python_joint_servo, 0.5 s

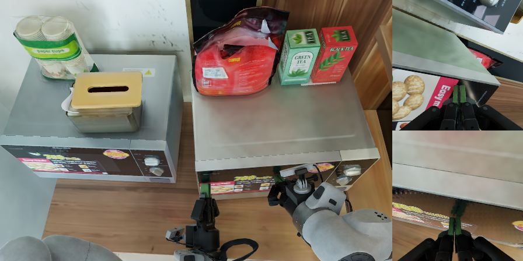R joints 8 30 13 -104 -100 199 77, 605 188 225, 48 60 -64, 77 -64 -1, 0. L joints 92 73 -48 -158 -133 70 131, 483 353 201, 79 51 35, -49 19 85, 0. Camera 236 157 1122, 37 31 -88, 55 -83 -6
right.servo_j([0.147, 0.520, 0.226, -1.807, -1.751, 3.478, 1.351])
right.gripper.move(0.000)
left.servo_j([1.605, 1.275, -0.829, -2.766, -2.318, 1.216, 2.281])
left.gripper.move(0.000)

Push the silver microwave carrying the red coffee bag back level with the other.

right.servo_j([0.056, 0.583, 0.360, -1.755, -1.668, 3.416, 1.220])
left.servo_j([1.596, 1.290, -0.845, -2.688, -2.333, 1.228, 2.260])
